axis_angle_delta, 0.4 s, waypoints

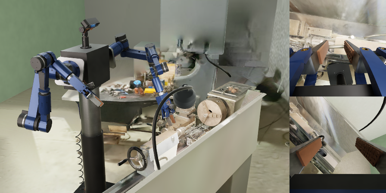R 316 -500 248, 78 2 -62, 32 -87 38, 75. L 543 -54 -1, 42 -10 -90, -22 -98 1, 37. Camera 938 -1614 750, -32 88 -34, 94 34 0

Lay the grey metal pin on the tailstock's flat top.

left position: -0.3 -3.2 -0.8; rotation: 0.10 0.07 -0.99 7.1; gripper: 3.2
